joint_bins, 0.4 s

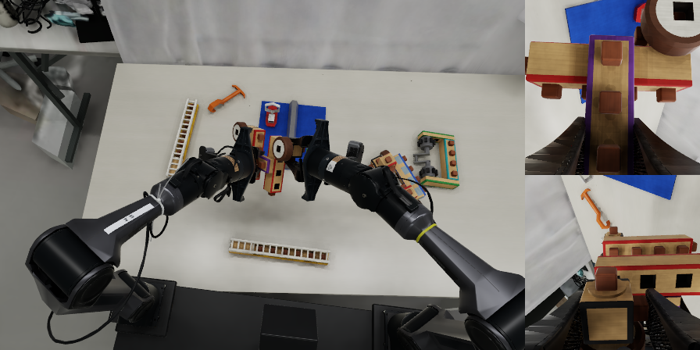R joints 39 86 -61 22 20 101, 320 -6 260, 53 59 -61, -77 4 -64, 42. L joints -33 87 -49 -10 13 -105, 329 74 181, 56 -41 -72, 78 -3 62, 31. Camera -38 35 950, 39 3 -92, 11 -99 2

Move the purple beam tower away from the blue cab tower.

129 131 127 129 126 127 0 128 128 128 128 128 128 0
